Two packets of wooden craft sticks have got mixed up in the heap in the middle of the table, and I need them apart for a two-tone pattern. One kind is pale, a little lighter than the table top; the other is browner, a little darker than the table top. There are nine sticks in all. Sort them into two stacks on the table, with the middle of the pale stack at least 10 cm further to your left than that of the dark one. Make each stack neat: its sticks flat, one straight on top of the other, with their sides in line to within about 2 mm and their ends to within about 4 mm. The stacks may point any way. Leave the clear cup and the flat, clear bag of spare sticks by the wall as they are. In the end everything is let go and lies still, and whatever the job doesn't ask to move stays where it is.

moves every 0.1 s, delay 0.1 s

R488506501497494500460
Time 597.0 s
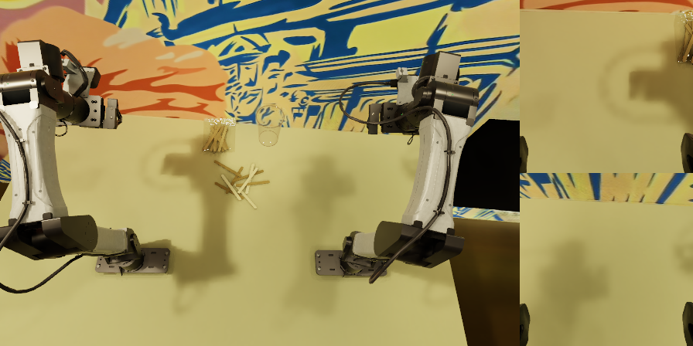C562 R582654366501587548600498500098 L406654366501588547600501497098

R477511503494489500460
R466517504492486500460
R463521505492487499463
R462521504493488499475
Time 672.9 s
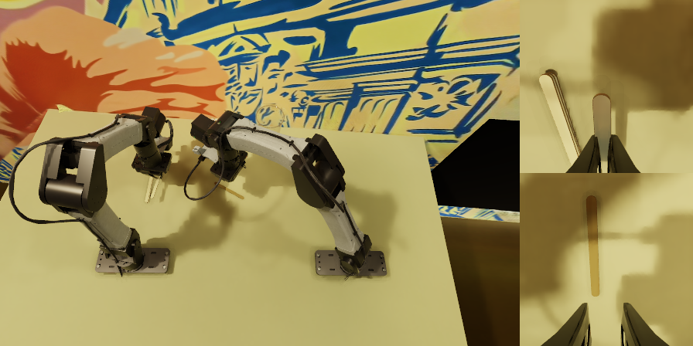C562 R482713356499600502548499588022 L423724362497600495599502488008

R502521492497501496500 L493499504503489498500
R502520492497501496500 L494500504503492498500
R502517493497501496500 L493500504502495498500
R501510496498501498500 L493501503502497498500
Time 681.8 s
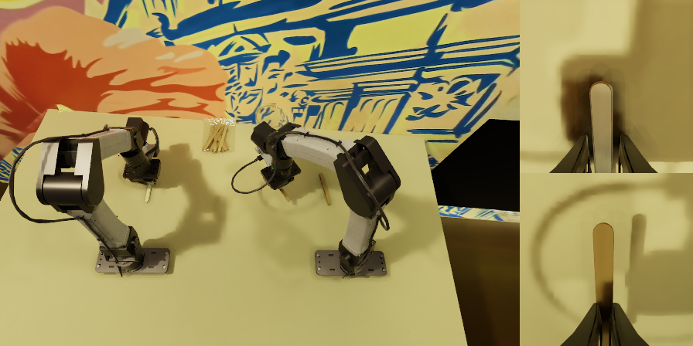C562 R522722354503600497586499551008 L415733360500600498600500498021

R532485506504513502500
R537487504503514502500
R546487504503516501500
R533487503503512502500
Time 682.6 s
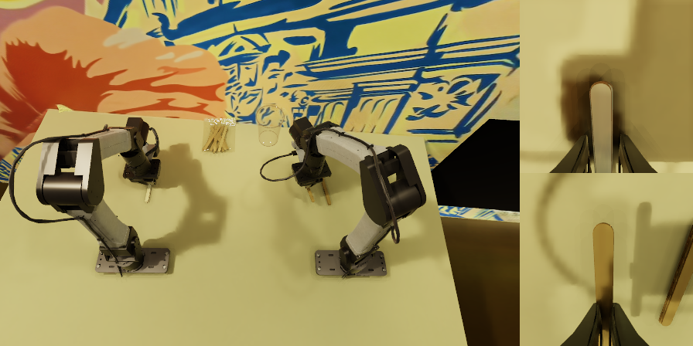C562 R545722355503600494597499525008 L415733360500600498600500498021

R521495505504507502500
R514493505504504502500
R511495504504502502500
R509496505505500502500
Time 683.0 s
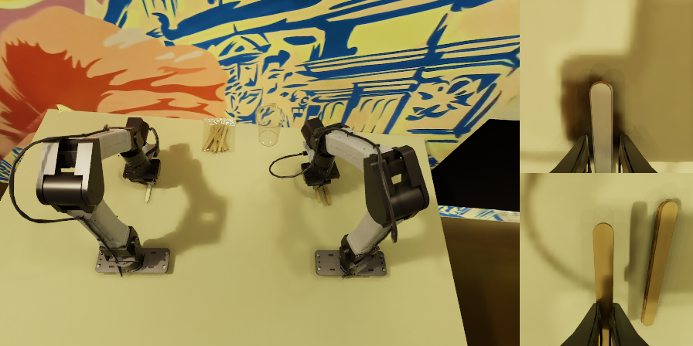C562 R549724355503600493598499519008 L415733360500600498600500498021

R510497504504500501500
R510496504504500501500
R510497505504500501500
R510498505504500501500
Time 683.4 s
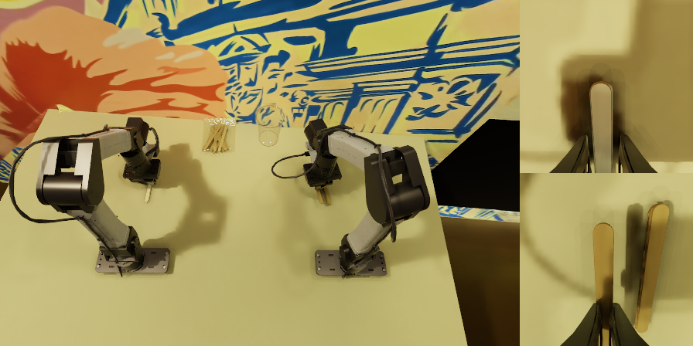C562 R551725355502600494598499519008 L415733360500600498600500498021

R509497504504500501500 L500502499
R507496503503500501500
R506494503503500501500
R505493503503500501500
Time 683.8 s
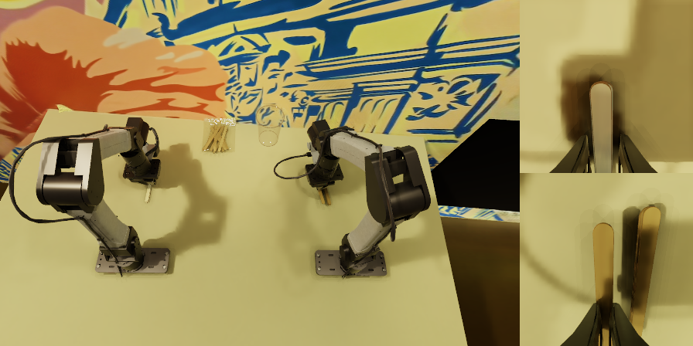C562 R552726356502600495598499519008 L415733360500600498600500498021

R504493503503500501500
R504493503503500501500
R503494503503500501500
R502495502
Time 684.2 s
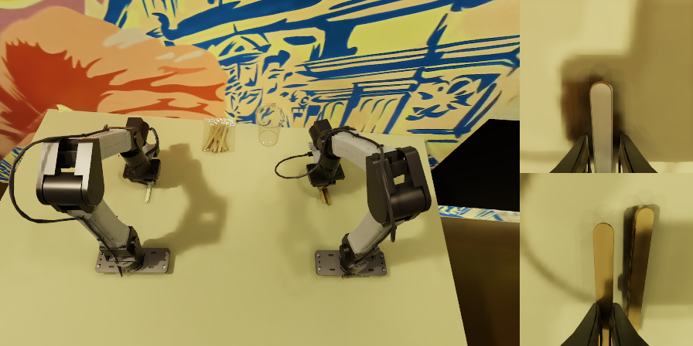C562 R553726356502600495598499519008 L415733360500600498600500498021

R501497501
hold
hold
hold
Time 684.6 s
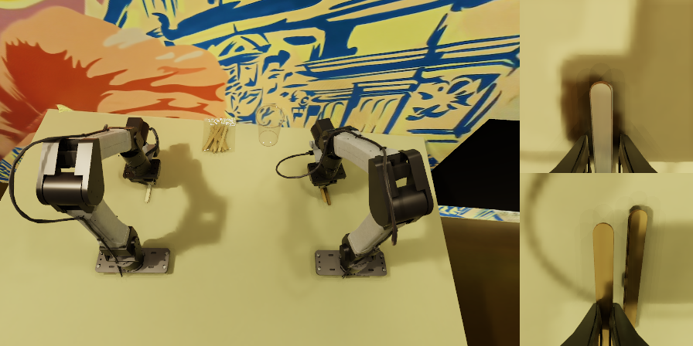C562 R554725356501600497598499520008 L415733360500600498600500498021

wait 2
R503502501 L500501499500500500486
R507505501 L500500499500500500486
R510507502 L500500498500500500494
R510508501 L500500497
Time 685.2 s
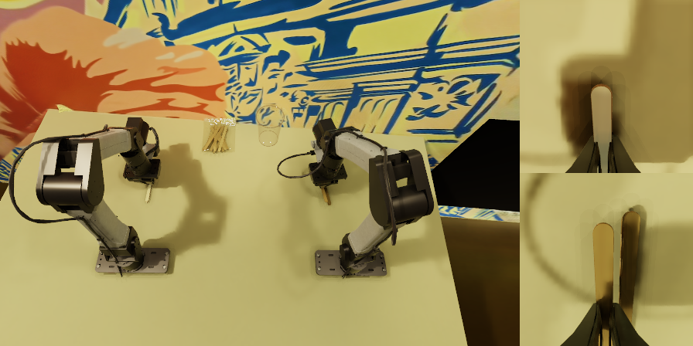C562 R555726357501600498598499519008 L415733361500600498600500498008

R508508501 L500500497
R505506500 L500500497
R504507500 L500499497
R504509500 L500498498
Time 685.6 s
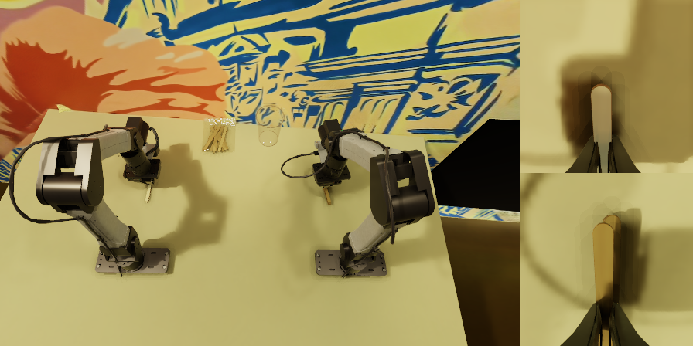C562 R558727358501600499598500519008 L415733361500600499600500498008

R504510499 L500498498
R503511497497500499500 L500498498
R501512497496500499500 L500498498
R501511497496500499500 L500498498
